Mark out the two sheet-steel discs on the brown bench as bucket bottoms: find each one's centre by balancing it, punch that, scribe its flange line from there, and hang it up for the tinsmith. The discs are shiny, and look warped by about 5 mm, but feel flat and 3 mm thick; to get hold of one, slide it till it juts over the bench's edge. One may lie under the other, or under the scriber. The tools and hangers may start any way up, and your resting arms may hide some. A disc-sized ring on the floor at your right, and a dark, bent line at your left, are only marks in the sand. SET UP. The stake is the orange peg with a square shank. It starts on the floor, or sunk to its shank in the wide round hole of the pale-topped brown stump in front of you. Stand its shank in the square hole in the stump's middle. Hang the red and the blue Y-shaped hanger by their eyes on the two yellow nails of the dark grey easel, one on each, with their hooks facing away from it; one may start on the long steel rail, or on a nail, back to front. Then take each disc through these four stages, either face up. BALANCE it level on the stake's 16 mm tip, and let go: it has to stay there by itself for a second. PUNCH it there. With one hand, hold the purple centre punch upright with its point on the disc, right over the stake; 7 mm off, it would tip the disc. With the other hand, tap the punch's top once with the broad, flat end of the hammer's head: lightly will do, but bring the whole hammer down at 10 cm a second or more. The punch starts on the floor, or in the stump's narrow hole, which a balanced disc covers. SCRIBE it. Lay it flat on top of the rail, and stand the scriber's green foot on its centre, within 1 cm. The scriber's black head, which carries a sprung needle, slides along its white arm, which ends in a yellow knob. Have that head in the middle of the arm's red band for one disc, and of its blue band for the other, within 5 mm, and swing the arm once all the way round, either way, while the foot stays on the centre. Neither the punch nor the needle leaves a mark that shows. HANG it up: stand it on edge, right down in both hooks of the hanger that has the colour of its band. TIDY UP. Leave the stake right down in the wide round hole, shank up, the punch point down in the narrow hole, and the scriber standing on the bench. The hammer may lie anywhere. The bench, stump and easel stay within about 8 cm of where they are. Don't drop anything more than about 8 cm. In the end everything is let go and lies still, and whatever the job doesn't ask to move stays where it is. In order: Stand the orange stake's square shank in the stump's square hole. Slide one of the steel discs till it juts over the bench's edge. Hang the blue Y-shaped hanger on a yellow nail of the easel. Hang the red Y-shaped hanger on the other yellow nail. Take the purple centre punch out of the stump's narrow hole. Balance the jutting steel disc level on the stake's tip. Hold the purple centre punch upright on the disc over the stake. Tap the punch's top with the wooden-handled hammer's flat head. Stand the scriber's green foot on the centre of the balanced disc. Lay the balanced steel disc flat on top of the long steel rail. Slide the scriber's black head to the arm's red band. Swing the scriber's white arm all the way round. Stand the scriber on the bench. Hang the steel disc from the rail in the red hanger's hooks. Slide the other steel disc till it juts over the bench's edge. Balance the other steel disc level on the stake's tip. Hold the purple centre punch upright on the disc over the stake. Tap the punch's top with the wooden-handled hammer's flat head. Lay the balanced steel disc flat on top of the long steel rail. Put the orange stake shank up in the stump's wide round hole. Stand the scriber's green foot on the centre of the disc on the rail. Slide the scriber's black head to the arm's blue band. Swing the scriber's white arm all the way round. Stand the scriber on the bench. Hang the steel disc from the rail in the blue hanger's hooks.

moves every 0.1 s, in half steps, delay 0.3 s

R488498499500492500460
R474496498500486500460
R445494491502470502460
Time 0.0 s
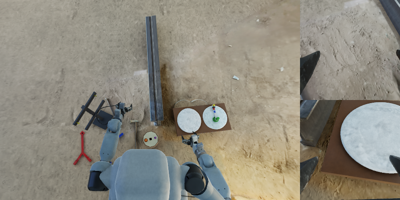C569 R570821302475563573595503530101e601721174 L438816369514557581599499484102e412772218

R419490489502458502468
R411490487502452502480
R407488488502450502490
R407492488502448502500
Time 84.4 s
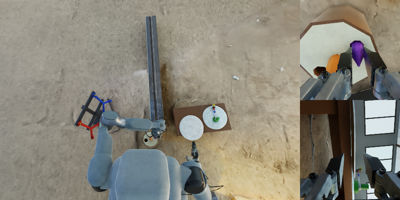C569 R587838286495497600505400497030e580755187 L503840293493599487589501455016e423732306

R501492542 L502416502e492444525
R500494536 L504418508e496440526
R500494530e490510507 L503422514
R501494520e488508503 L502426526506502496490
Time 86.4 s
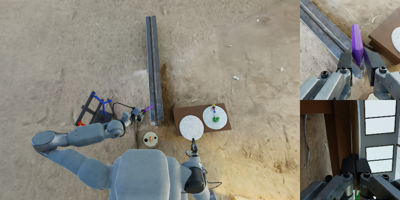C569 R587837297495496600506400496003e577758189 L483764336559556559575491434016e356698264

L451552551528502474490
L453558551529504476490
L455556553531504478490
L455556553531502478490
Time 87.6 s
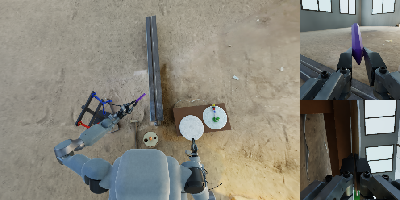C569 R587837297495496600506400496003e576758189 L467779360576484563563499423016e366735255

hold
hold
hold
hold
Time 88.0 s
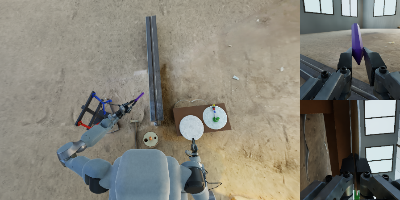C569 R587837297495496600505400496003e576758188 L465779362575483563564499423016e368739252

R500490500
R500476500
R490450499500494500498
R480432497502490498498
R441434490502476498498
R407448486502462498498
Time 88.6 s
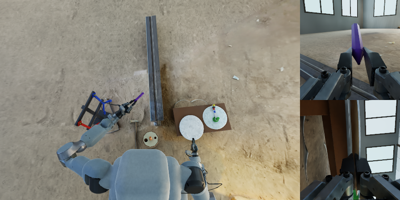C569 R586834297494497600506400497003e577756186 L465779362575483564564499424016e368739252

R387458483500452498498
R385460481502452498498
R383460481502452498498
R383460481500452500498
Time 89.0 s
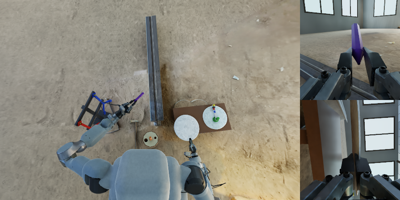C569 R570823294470497595504400498003e585746181 L465779362575483564564499424016e368739252

R383458481500452500498
R383458481502452498498
R381458481502452498498e551482543
R383456485502452498498e547488551
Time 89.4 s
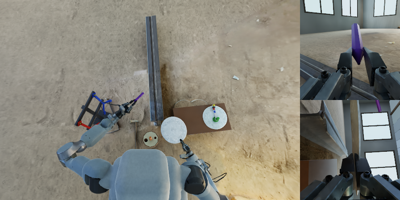C569 R550816291443498582503400499003e594741183 L465779362575483564564499424016e368739252

R383458483502452500498
R385458483502452500498
R413480489502464500498
R440500496502476500498
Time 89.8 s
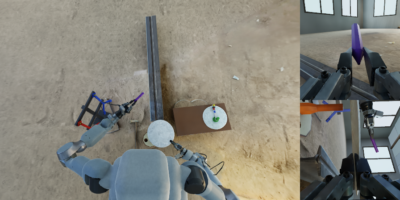C569 R527810286419499559501400500003e603738191 L465779362575483564564499424016e368739252

R470524498500488500498e500522536
R490534501e498520530
R502530502
R502520502
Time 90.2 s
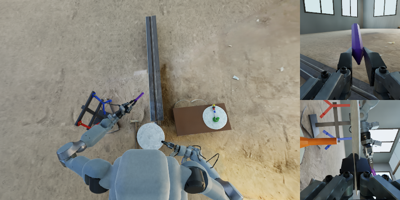C569 R510808284407499538501400500003e604742199 L465779362575483564564499424016e368739252

R500508502
hold
hold
hold
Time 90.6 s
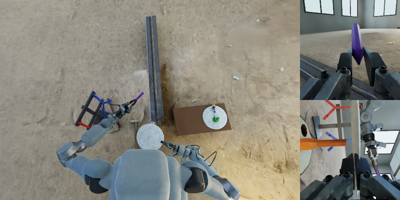C569 R510812284407500538500400500003e604744202 L465779362575483564564499424016e368739252

hold
R502504500
R504508498
R504510496
R502510498
R500508500
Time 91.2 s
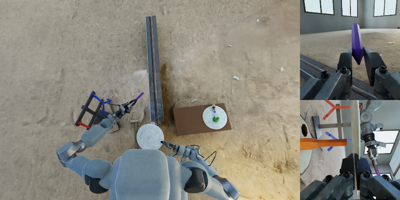C569 R510813284407499538501400500003e604745202 L465779362575483564564499424016e368739252

R500508500
R500508500e505500512
R500508500e507500514
R500508500
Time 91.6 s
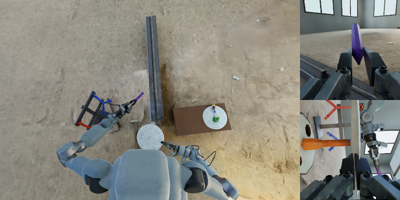C569 R511815283407499538501400500003e603746203 L465779362575483564564499424016e368739252

R502508500
R502512500
R502514498
R500500500500500500498
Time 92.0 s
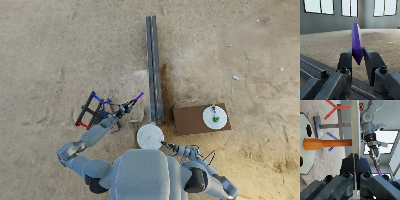C569 R510815283407498538501400499003e603746205 L465779362575483564564499424016e368739252

R500500500
hold
hold
hold
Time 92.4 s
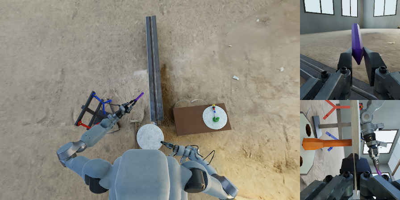C569 R510815284407498538502400499003e603747205 L465779362575483564564499424016e368739252

R500502500500500500528
R500502500500500500528
R500502500500500500522
R502502500500500500507
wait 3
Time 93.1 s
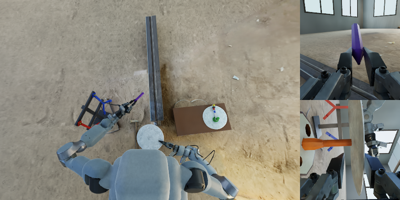C569 R510815284407498538502400499029e603747205 L465779362575483564564499424016e368739252

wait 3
R512500495
R523502491
R547506481496502500500
R565508476492504500500
R555512489476514505500
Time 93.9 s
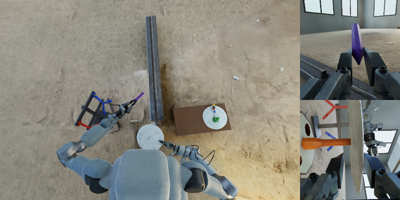C569 R512815283407497538503400499029e604746205 L465779362575483564564499424016e368739252

R538512506463522510500
R523506523457528517506e507480480
R521496541457534521506e509480485
R526482561461536524505
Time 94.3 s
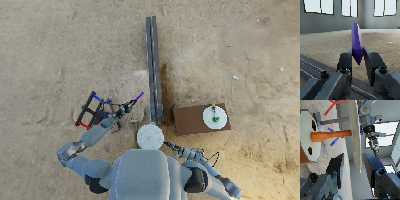C569 R523817282411500546508401514029e606742203 L465779362575483564564499424016e368739252

R531470572468538526500
R537462586474540526500
R535460586473540524500e512482497
R527462580473534524500e516482507
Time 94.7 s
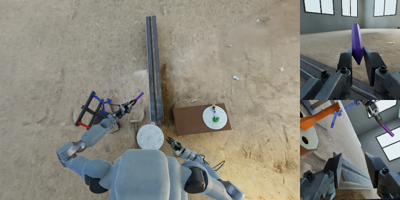C569 R530815295428502569531412535035e607738199 L465779362575483564564499424016e368739252

R512462571474526526500
R500462566474522528500
R494458566472520530500
R480458561470514532500
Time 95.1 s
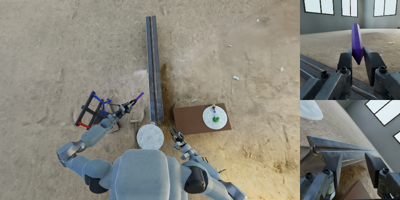C569 R537810310446506584553425540035e608736198 L465779362575483564564499424016e368739252

R470454560470508532500
R455454553468502534500
R445454550468498538500
R437454548468494540500
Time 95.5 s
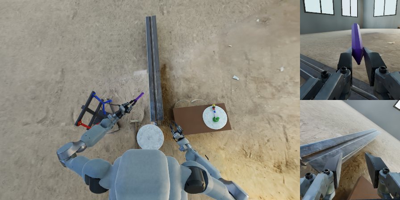C569 R535804325456518588574452547035e610736201 L465779362575483564564499424016e368739252

R435454548469492542500
R433452548467492544500
R431452548465494544500
R429450550465494544500
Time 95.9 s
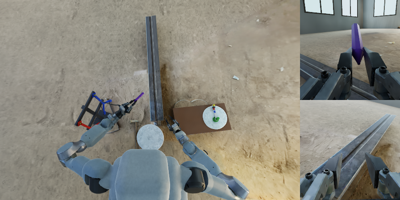C569 R524797334448526581582489556035e611738207 L465779362575483564564499424016e368739252

R429448552465492546500
R431450554465492546500
R435454556463494546500
R433456556463494546500
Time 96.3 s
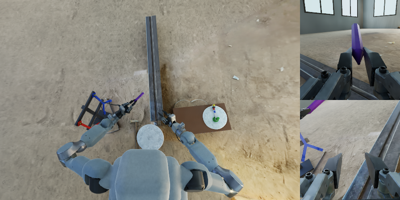C569 R509790342435528570575533557035e607746216 L465779362575483564564499424016e368739252

R435456556463494546500
R437458556463494544500
R439460554463496544500
R451468547468496536500
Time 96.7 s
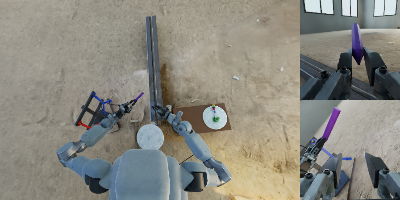C569 R497783351424524561558566547035e598756226 L465779362575483564565499424016e368739252

R460476539476496530500e486502561
R476484530483498519500e513486551
R485496515489498509500
R492500504496500504500
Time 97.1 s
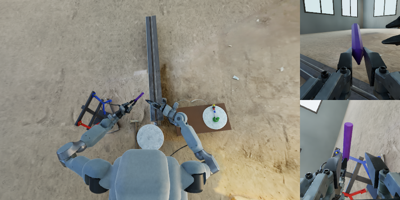C569 R484774361416513552530591527035e588764238 L465779362575483564564499424016e368739252

Re508494507
Re510492507
hold
hold
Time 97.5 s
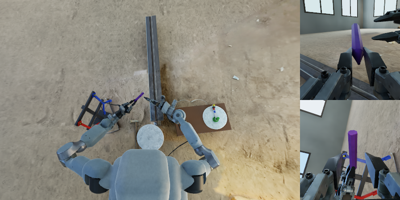C569 R482774363415511551527594523035e588762244 L465779362575483564564499424016e368739252

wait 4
R496500504
R491500509
R479502515e504492528
R471504520502502498500e500492536
R467508520
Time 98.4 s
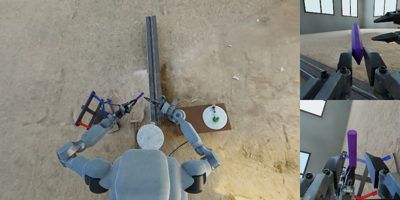C569 R481774363415511551526594523035e589762245 L465779362575483564564499424016e368739252

R465508518
R471506518
R477504515e496494528
R485504511e505490524
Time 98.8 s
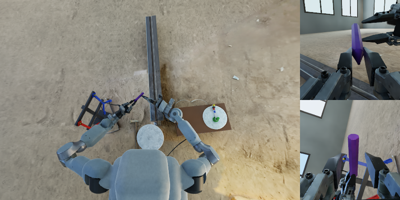C569 R475774367415511552527593524035e588761251 L465779362575483564564499424016e368739252

R490504505
R496502502500500500464
R498500500500500500464
R498500500500500500475
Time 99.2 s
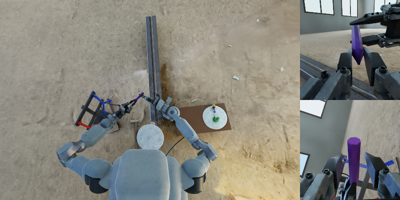C569 R472775369415512552527593524035e586761255 L465779362575483564565499424016e368739252

R498500498500500500485
R498500498500500500485
R498500500500500500485
hold
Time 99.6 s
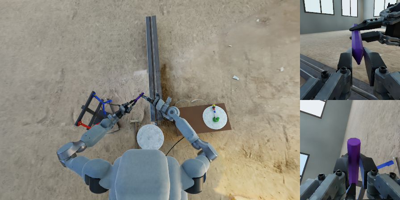C569 R472775370416512552527593524016e586761255 L465779362575483564565499424016e368739252

hold
hold
hold
L500498500500500500525
L500498500500500500525
L500500500500500500521
L500500500500500500507
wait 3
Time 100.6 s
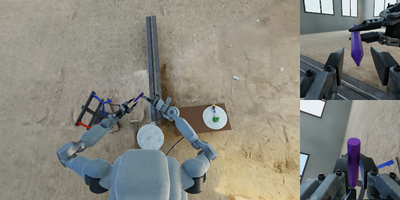C569 R472775369415511552527593524016e586761255 L465779362575483564564499424038e368739252

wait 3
L490502493
L481504485
L464516466496498500500e489502453
L453526453494496500500e486500437
R503502488506496498490e520486507 L461554448478488505525
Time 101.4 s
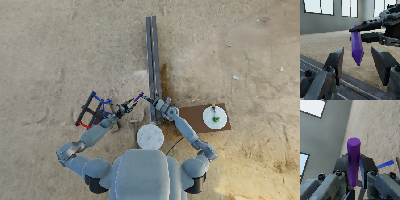C569 R472775369415511552527593524016e586761255 L464779361575483564565500424039e367739251

R505504476510492495490e528480504 L477572451466482508525
R509508447521482491490 L499576448460480506518e484486443
R511506425529474490490 L505584446458480507505e493494444
R519514415533472488490 L501580448458478507500
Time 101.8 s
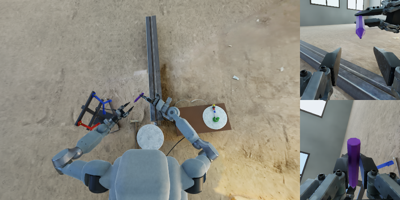C569 R473776368415511551529592527016e590759255 L454789353569495572571492430060e364737240

R516516409533472488490 L499580450458478507500
R516516407533472488490 L501580450458480507500
R516514407533470486490 L503584448456480507500
R518514407533470486490 L501582450456478509500
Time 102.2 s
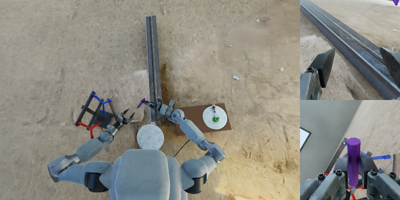C569 R476777352407508536528579554016e598753253 L453807344556521580583478448064e362734232

R516510409535470488490 L505582450458478509500e515522481
R517510411535472488490 L507582449458480507500e521532481
R517510411535472488490e525476480 L501582452458478507500
R518508407533470488490e525476478 L497576458460478506500
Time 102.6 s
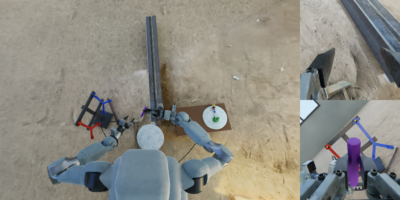C569 R480780336403511521523562575016e605747251 L451823336542546578590472467064e362735230

R518508409533470488490 L503576458460478506500
R519508411535472488490 L500562468466482506500
R516508407535470488490 L501550478474486506500
R516508405533470488490 L495534488484490505500
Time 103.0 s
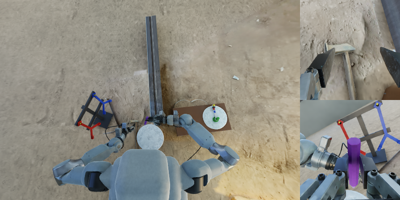C569 R484782319402517504510538592016e611741247 L450841325527571565595471491064e366741228

R516508407533470488490 L500522492490494503500
R513514417527474490490 L498510498494496500500
R510518431522480493490
R503526458512488497490
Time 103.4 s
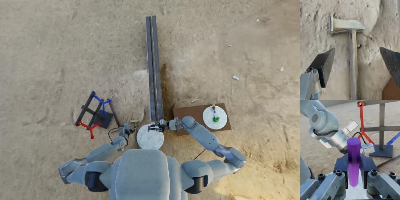C569 R489785300405530488491510599016e616733244 L450850319519582554597474505064e371747229

R499528480e491516489
R498524494e489520491
R500516498
R500508498
